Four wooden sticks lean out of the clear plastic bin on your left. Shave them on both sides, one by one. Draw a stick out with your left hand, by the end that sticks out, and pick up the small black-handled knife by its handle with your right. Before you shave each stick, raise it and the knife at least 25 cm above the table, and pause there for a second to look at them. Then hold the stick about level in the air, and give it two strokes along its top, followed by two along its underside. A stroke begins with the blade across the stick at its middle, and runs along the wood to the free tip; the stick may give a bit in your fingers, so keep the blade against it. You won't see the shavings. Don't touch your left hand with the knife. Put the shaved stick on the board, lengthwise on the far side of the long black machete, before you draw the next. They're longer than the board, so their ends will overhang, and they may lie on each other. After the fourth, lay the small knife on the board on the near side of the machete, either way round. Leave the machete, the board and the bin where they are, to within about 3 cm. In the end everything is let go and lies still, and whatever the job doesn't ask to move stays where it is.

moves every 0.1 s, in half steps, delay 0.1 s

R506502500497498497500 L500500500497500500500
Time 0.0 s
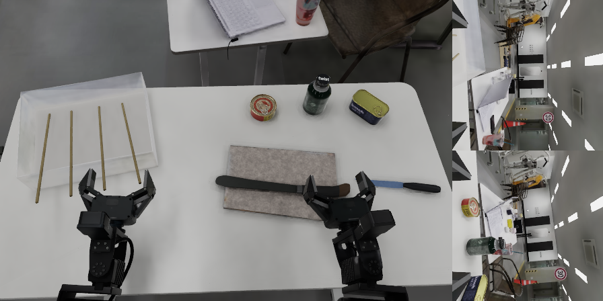C562 R559680337488496599599511512107e563661200 L447673338501491600600503499107e441662199

R511504500494494491500 L500502500494500497500
R527508502489488483460e585490498 L501502499489498494460e466496491
R537514503483484477460e615482503 L501504496483496491460e456494490
R537514503482478470460 L511500494480500491460
R537514503481478471472 L510502493478498488465
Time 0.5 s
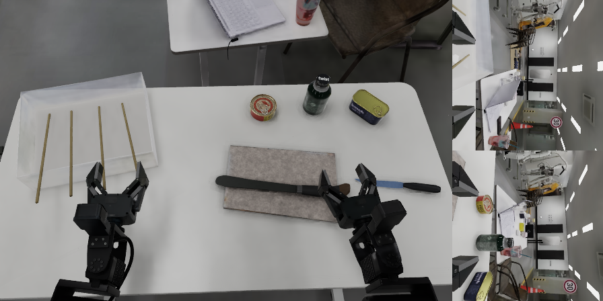C562 R565683338479509597598500521071e577658201 L447675338499502600600498501072e436662197

R544514505481480471485 L506500494478496488478e472496497
R545510506483480472494 L501500496478496488489e458496505
R545510506483480472500 L506498497477500491500
R545512506481480471500 L507496499476498490500
R544510508481480471500 L501496499478496488500
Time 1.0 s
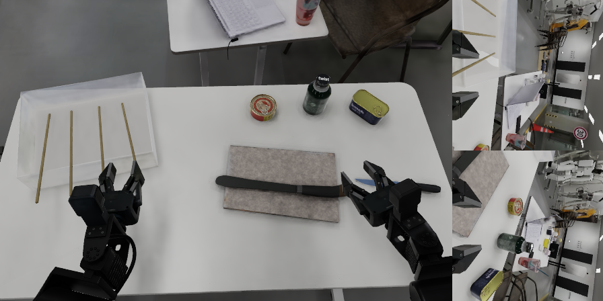C562 R575688338466533588590483541051e595651205 L448677336498526597599488505045e432661197

R544508508483480472500 L500494500479496487500e471500528
R542512506482480470500 L500496500478494488500e463500536
R544516505481480471500 L501494501479498493500
R544512508481480471500 L501494501479498490500
R547514508481480471500 L499496501478494488500
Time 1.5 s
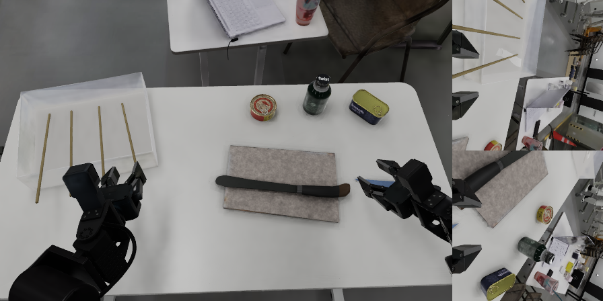C562 R585692339462557573574471561051e609642214 L449678335499547588597480512045e429662205

R544512508482480473500 L499494501478494488500e495504549
R545516506481480471500 L500494503478496488500e485500554
R544514508481480471500 L493498504477496491500
R545512509481480471500 L499498504478494488500
R545512509482480473500 L499498504478494488500e509498552
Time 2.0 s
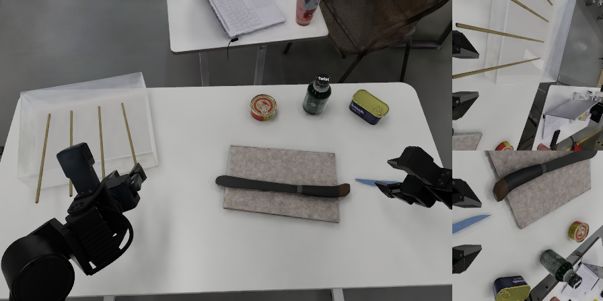C562 R596697340467578553553468579051e617633226 L450679333502566575594473522045e432663216

R545512509482482473500 L499498504479496487500e494494551
R544512508482482473500 L494502503478496488500
R542512509482480473500 L499502501476494490500
R545512509481480471500 L500500503478494488500e485490545
R544510510482480473500 L503500503476496487500e463486539
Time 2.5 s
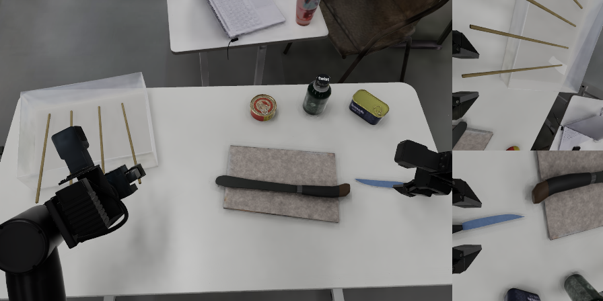C562 R608702340482593532530474592051e618628239 L451680332507581558589469532045e435662229

R535510510482482476500 L499506499475498491500
R531512509485484479500 L504502501480498491500
R520508509489488486500 L501502501486498494500
R516506504492490489500 L496506499490500498500
R513506504492490489500 L500504497492500497500
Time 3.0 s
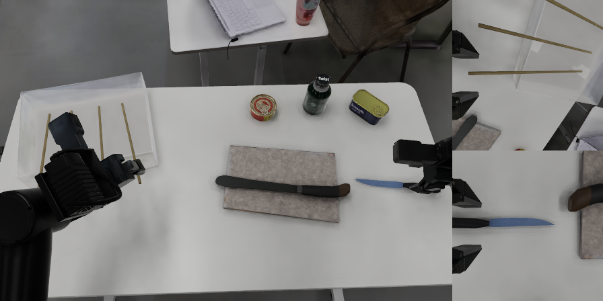C562 R617705341497598517512483598051e614626249 L451680332514589544585467540045e422658236

R511506503492492491500 L499502499492498497500e453478509
R510504504493494493500 L500502500493500499500e457478511
R510504504494494491500 L500502500494500500500
R507506504494492491500 L500502500494500500500
R508506503493492493500 L501502499493500499500e469480511
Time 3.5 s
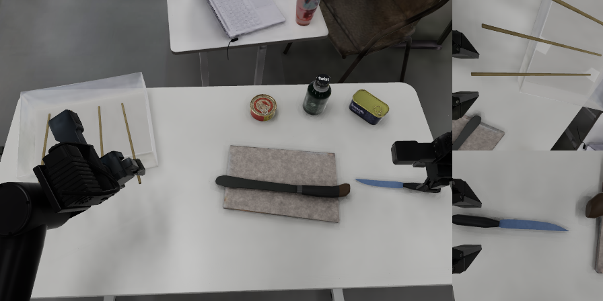C562 R621706341505599511504489599051e612625254 L451681332516591538584468543045e414654238

R506502503496496496500 Le460478508
hold
R496502501
R497502500
hold
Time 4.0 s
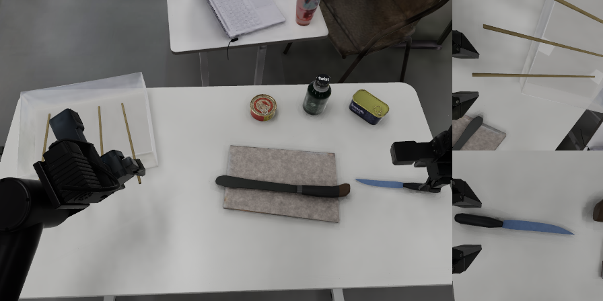C562 R623707342507599509501491600051e610625256 L451681331516592535584468544045e409651239

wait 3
R499512499500506500500 L500508506
R500524497500514500500 L501518510
R500536494500516500485 L503530511499500499489e477484508
R501538496500514500485 L506534511499502499489e473480510
R501534496500512500491 L497532508497502503493
R501526499500510500500 L501524507
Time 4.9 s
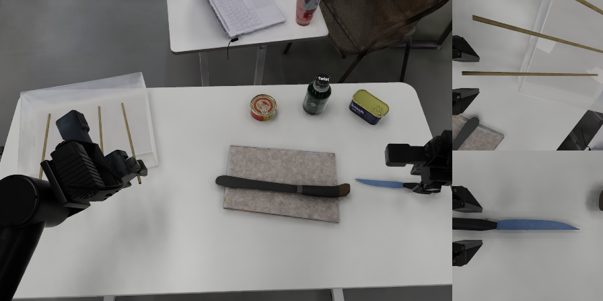C562 R623713341508599508512491599038e607628257 L452686334517592535584467543035e406648241

R501520499 L503518506
R501516501 L504514504e486488505
R501514501 L503514503e483486505
R501514501 L496514504
R501512501 L500514503
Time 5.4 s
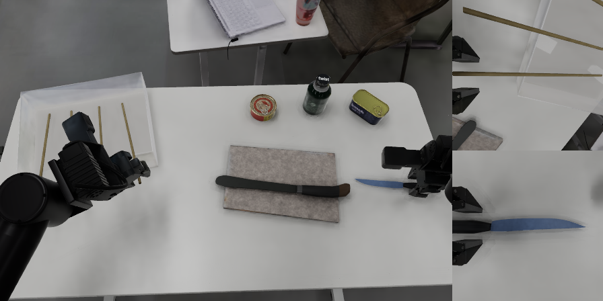C562 R623718341508599507515491598037e604629259 L453690336517592535584468543035e404647242

R501510501 L500510503
R500508503 L503508503
R500504503500500500463 L501506501500500500465e490492504
R500500503500500500463 L501504499500500500465e489492503
R501500501500500500477 L497502500501500501478
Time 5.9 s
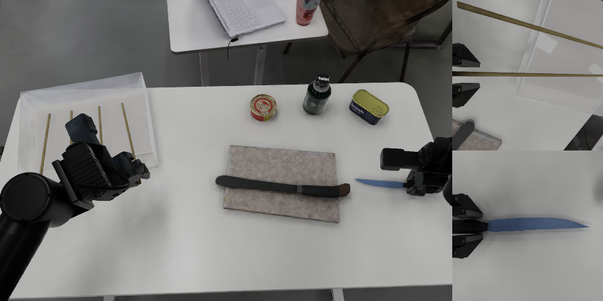C562 R623720341508599507515492598022e603629261 L453692336517592535584468544014e404646243

R500500500500500500481 L500500500500500500494
R500500500500500500481 L499502499500500500494
R500500500500502500481 L499502499500500500494
hold
hold
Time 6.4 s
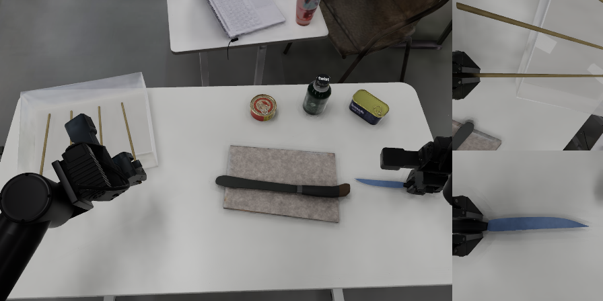C562 R623720341509599507516492598020e603629261 L453692336517592535584467543006e403645243

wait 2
R501490499
R501478499500504500490
R506478494501518499490
R502486487501530499490
R495496483500534500490
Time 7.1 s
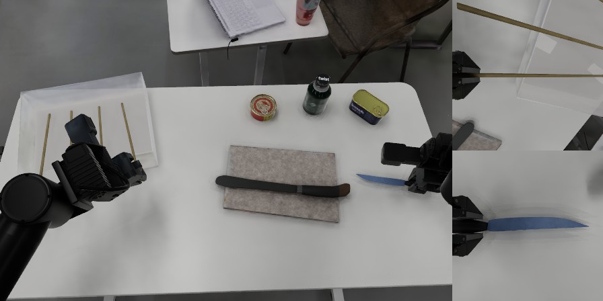C562 R623717341509599506525491597020e604630258 L453692336517592535584468543006e403646243

R495498483500536500490
R489500483501538501490
R483502483501536501490
R485502484499536501490
R486500486500538500490
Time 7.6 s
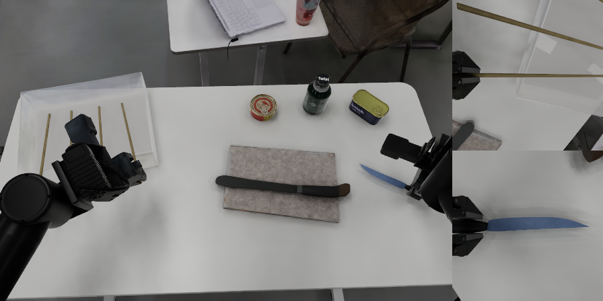C562 R621717336511599503556491582020e603634256 L453692336517592535584468543006e403646243

R486500489501536501490
R487500487501534501490
R492506491500524500490
R494512497500514500490
R499514499500506500490
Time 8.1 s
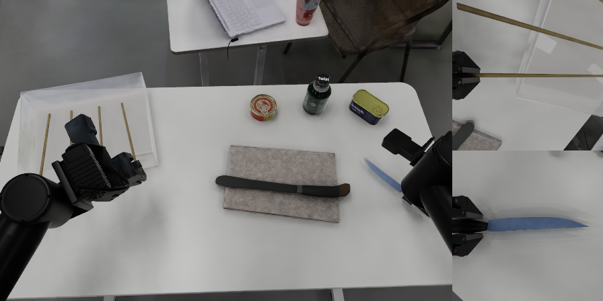C562 R618718332511599500577492563020e599636257 L453692336517592535584468543006e403646243

R500512500
R501508501
R501506501
hold
R500500503501500499519
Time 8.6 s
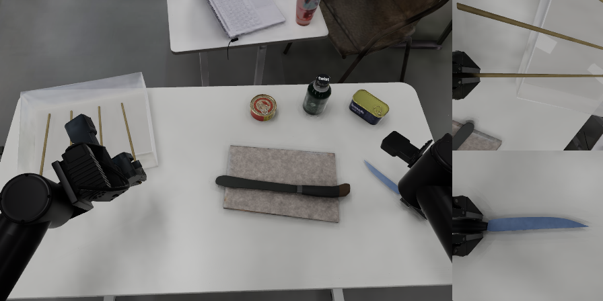C562 R618720332511599499578492562020e597637258 L453692336517592535584468543006e403646243

R500500503501500499519
R499500501500500500516
hold
hold
hold
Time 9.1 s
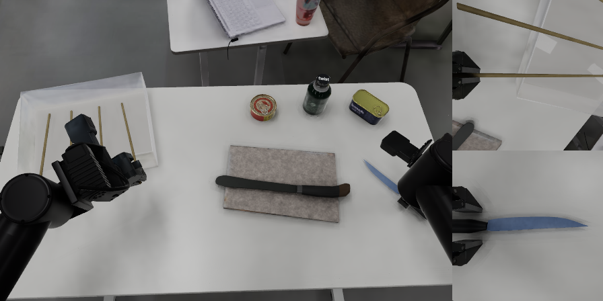C562 R618720332511599500578491562037e597637257 L453692336517592535584468543006e403646243

hold
R500500500506500506500
R499498501511500511500
R509496497521500519500
R509496497527500524500
R514498492527500524500
R511498494527500524500
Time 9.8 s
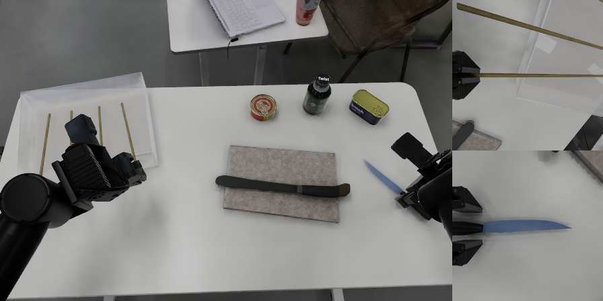C562 R616720334494598516578494562038e602640248 L453692336517592535584468543006e403646243

R511496494527502524500
R511496494527502524500
R511496494527500524500
R511500492525500526500
R510500493525500526500
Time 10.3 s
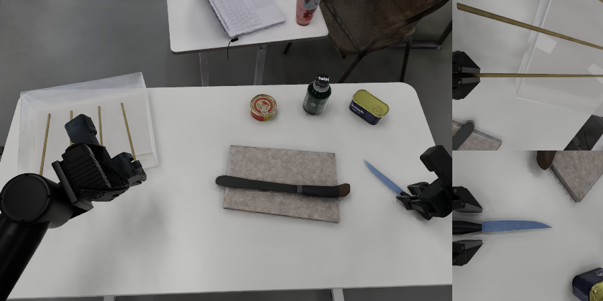C562 R616718334471587540578497562038e606642236 L453692336517592535584468543006e403646243

R506502494525502526500
R506502494520502520500
R506504494515502516500
R503500500508500509500
hold
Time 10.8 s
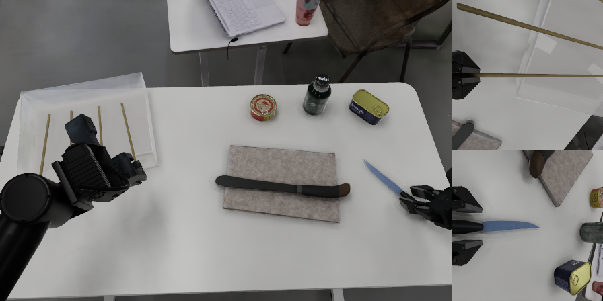C562 R617718334456571555578500562038e605644233 L453692336517592535584468543006e403646243

R500496503
hold
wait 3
R503502497
R504504496
R504506496
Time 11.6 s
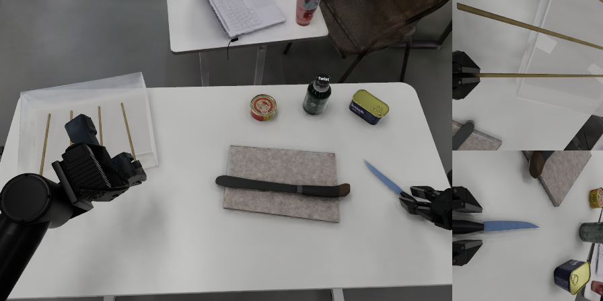C562 R617718334456571555578500562038e605644233 L453692336517592535584468543006e403646243

R504506499
R503504500
R500504500
R500506500
R499506501
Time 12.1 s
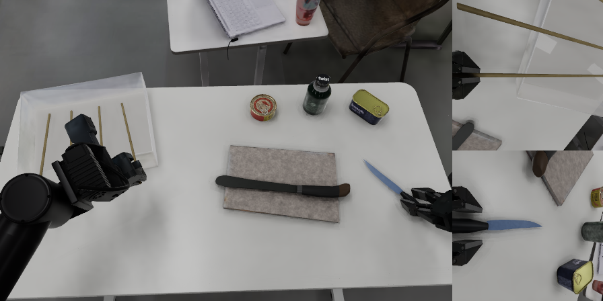C562 R618719333456571555578500562038e605644234 L453692336517592535584468543006e403646243

R497508500
R496510499
R497512497
R500500500
R500500500500500500500
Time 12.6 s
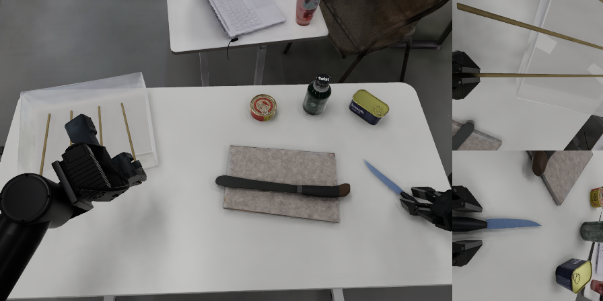C562 R618719334456570556578500562039e604644235 L453692336517592535584468543006e403646243

hold
hold
R500502500500500500462
R500502500500500500462
R501502499500500500475
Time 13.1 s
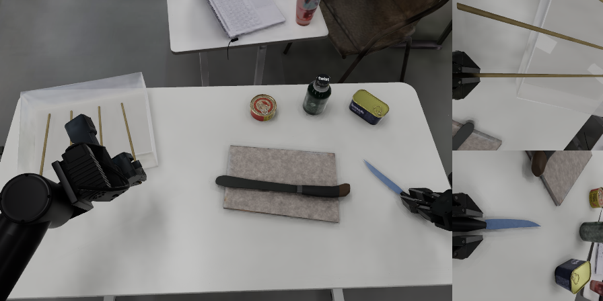C562 R618719334455570556578499563022e604644235 L453692336517592535584468543006e403646243

R501504499499500499481
R501504499499500499481
R501502499500500500481
hold
R500504497
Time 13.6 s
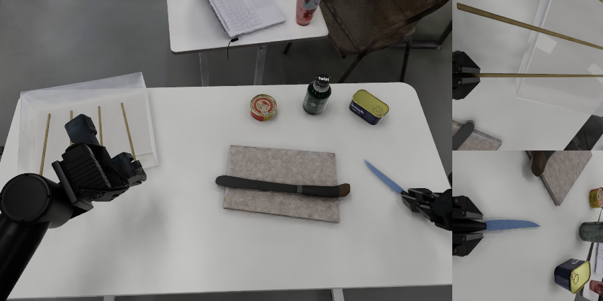C562 R618719334455570556578499563020e604644235 L453692336517592535584468543006e403646242

R500504497
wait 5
R501494496 L501490496506500503494
R501484493 L503480494510500504494
R500460489 L506462486520500509494
R500436492 L507448479528500512494
R490430498504502499490 L516450476522508514494
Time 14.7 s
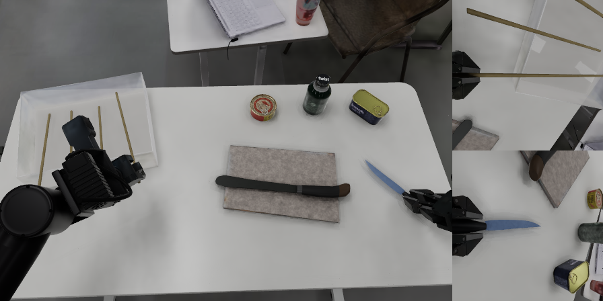C562 R617715332456570556578500562020e606644230 L453687335512588545586467540006e402646239

R480432503506504500490 L516458482515514519494e477484497
R469432508507502504490 L517464495508522523494e480474528
R464434512508504503490 L517470503504528527494
R462434515508504503490 L518470510501528527494
R457436514508504506490 L518472510500526528494
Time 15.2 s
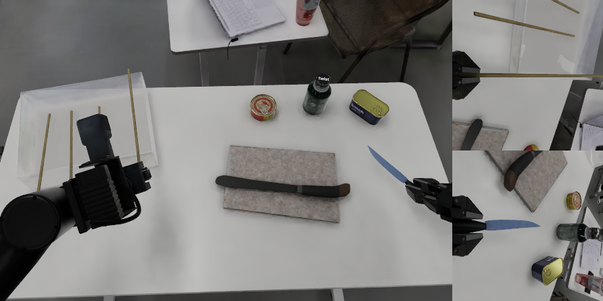C562 R611699333457568560581499559020e608644221 L457678331504586551596483521006e398642242

R460436516510504504490 L520470512501526527494
R459434515510504504490 L521472510501528527494e499458559
R459434515507504504490 L520474512505526528494e498454558
R459434515507504504490 L515472513508526531494
R459432518510504504490 L518474510507528530494
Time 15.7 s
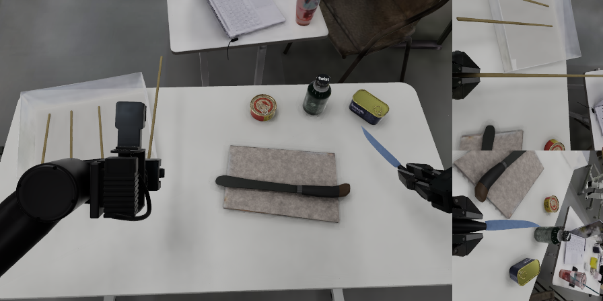C562 R601685336458563565584499555020e606646218 L462672333494585552600508497006e400634255

R459432518510506504490 L523474509507528527494
R457432516510506504490 L521476510507526527494e504452547
R457430516510504504490 L520476509507526527494e501438550
R459430515510504504490 L515474510511526528494
R459430518510504504490 L517474512514526528494
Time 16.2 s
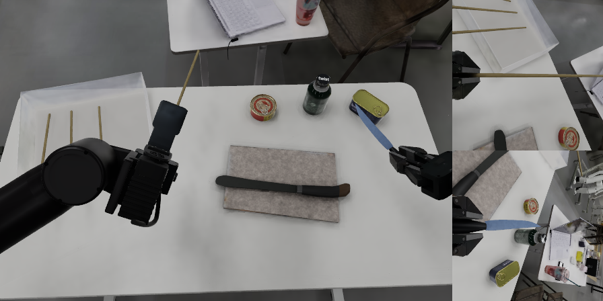C562 R591670340460558571587499550020e603648219 L467667334487580559591534475006e402624266

R457432516508504506490 L523476509514528526494
R457430516510504504490 L521476507515528527494
R452436516510504504490 L523480506514526526494e511460528
R447442515508502506490 L521478507515526524494
R438452511508502506490 L520478509518528524494
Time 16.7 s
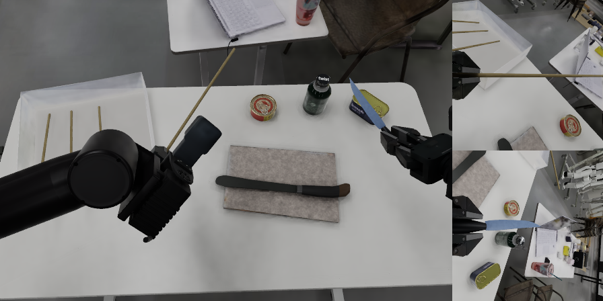C562 R581656343462553576589499545020e598651225 L471662336485568572572557461006e405616273

R432460508508502503490 L523480506518528524494
R426468505507502504490 L525482503520526523494e511468520
R428470506507502504490 L524482505520526520494e508464517
R425470506507502504490 L523480506521528521494
R425470506508502503490 L523482506521526521494
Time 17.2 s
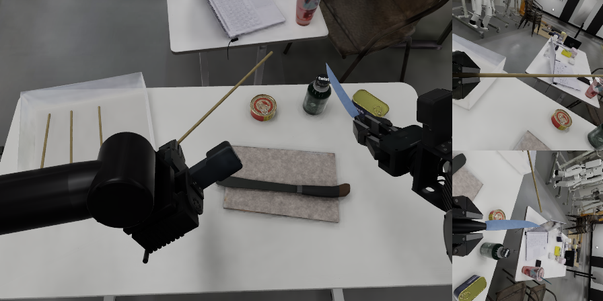C562 R565649345464548580591500541020e589655230 L476658338491552585548577458006e408610277

R425468506508502503490 L524486502521526521494
R431472503507502504490 L521486502520524517494
R452478502504500504490 L514492500513516510494
R463482502503500503490 L511492500511512509494e500480506
R466480505506500503490e490500510 L510492502513514510494e500480506
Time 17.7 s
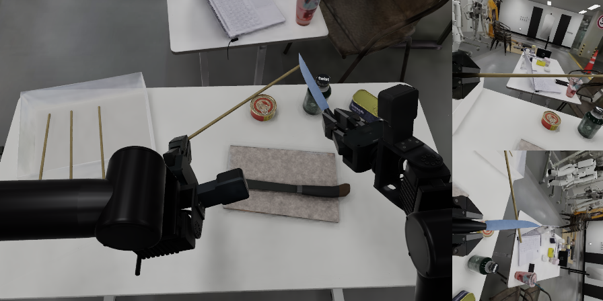C562 R550645346465545582592500539020e578658234 L481655339502536593528589465006e409608278

R463480502506500503490e493500507 L511492503514514509494
R475484503 L508494500511510506494
R482488501 L504498499506506503494
R483488503 L508494503508510506494
R484488501 L513492504514514509494
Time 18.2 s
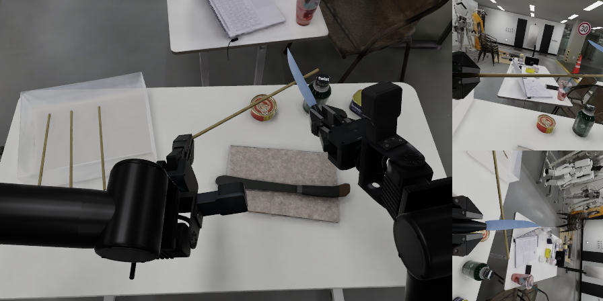C562 R544643346466543583593500538020e576658236 L483654339509528596519594471006e409605279

R482486501504500501490 L513492502515516510494
R487488501 L510496499508512506494
R493492501e516496499 L508494500511512506494
R499494501e523494500 L511490503517514509494
R508496503 L506498500510510507494
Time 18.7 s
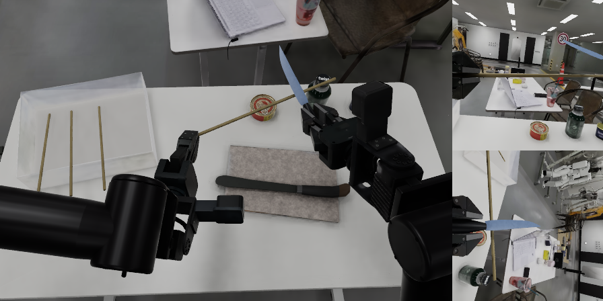C562 R541641346465542584592501538020e575658237 L486652340519517597510598481006e408602279

R504494501 L506498500503506503494
R501494501 L504496501
R500494500 L503496500
R500496500e514496500 L503498500
Re514496500 L503498500
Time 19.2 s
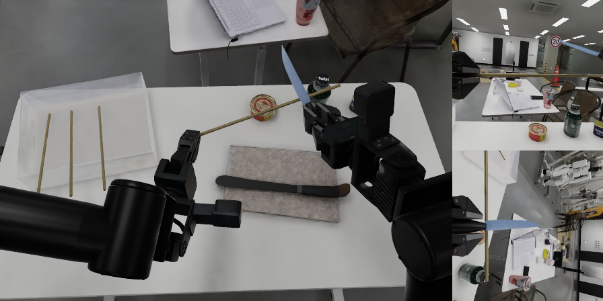C562 R541641346465542584592501538020e577657237 L486652340522515596507598484006e408601280

R504500501
hold
hold
hold
hold
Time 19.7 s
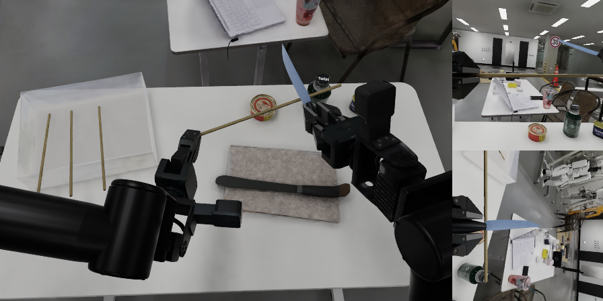C562 R541641346465541584593500538020e578657237 L487651340522514596507598484006e408601280

hold
L500500500501500501508
hold
hold
hold
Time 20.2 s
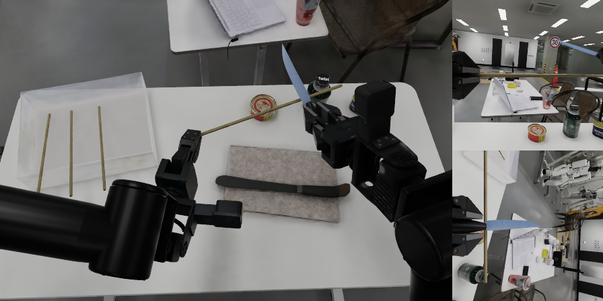C562 R541641346465542584593500538020e578657237 L487651340522514596506599484006e409601280

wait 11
R499516496494502506490 L503508500501502499500
R497532489487504510490 L507514501503504500500
R492550483480506514490 L516536504506508503500
R489556480479508515490 L523548506508512503500
R488560479477508517490e468510487 L524564505507512504500
R489560477474508517490e472508488 L525566506508512506500
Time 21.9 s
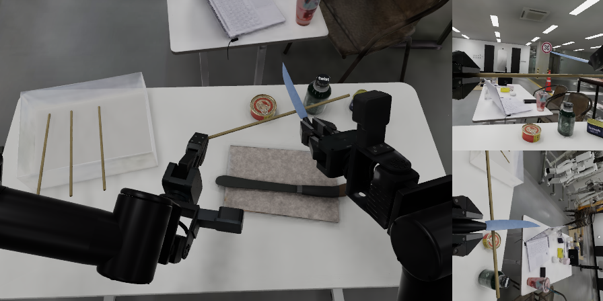C562 R540651343465550580594514532020e571659235 L491658342529508595505599491007e412604281

R496562479476510515490 L525566506510514504500
R489558480477508517490 L525566506510514504500e525542497
R486562477477508517490 L520558506507510504500e523538497
R490560481480508514490 L516550502504508504500
R487560487487504510490 L510528502504506501500
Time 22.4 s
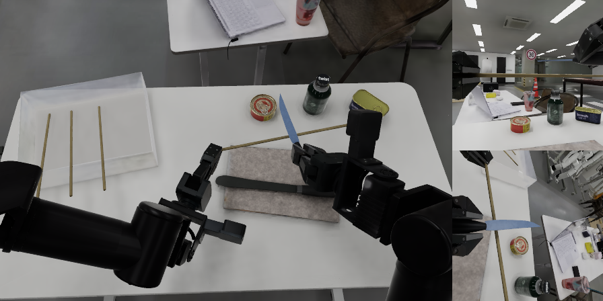C562 R539666338464560571593531520020e564661232 L497672343539500592501600499007e419612281

R489556494496502504490 L504514501
R500544494e548500472 L501504501
R509532494e558496482
R545522503
R562514506
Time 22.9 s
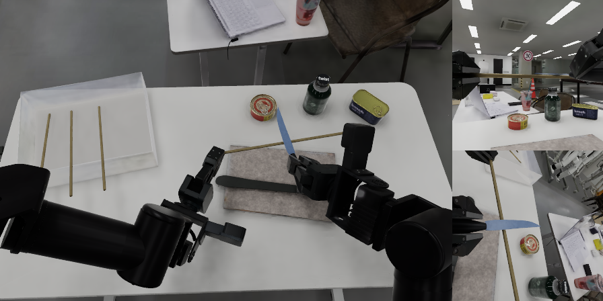C562 R539675337462561570592536518020e571661226 L498675344541500591500600501007e420614281

R573508512
R571506512e576476504
R573506512e582472501
R580512511
R573508509
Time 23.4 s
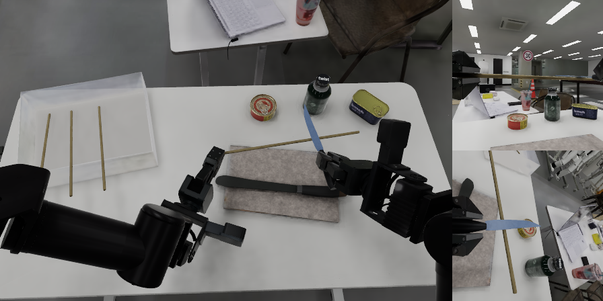C562 R556677340462561570592536518020e587656226 L498675344541500591500600500007e420614281

R575506511
R575506514
R575506514e552468505
R575506514e551466503
R573508509
